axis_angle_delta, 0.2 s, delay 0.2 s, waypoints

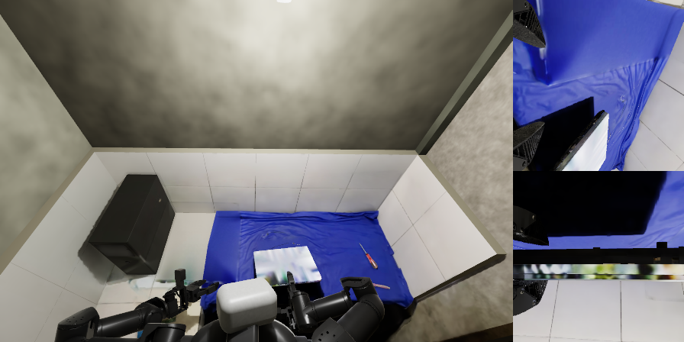R 361 -207 145, 92 10 -39, 38 5 92, 38. L 330 192 149, 58 -58 -58, -27 -80 53, 92. Camera -45 -29 1367, 70 0 -72, 1 -100 1

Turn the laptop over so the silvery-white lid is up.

right position: -8.8 0.7 -6.6; rotation: 0.06 -0.94 -0.33 16.3; gripper: 0.0
left position: 0.0 0.1 0.0; rotation: 0.90 -0.11 0.42 0.2
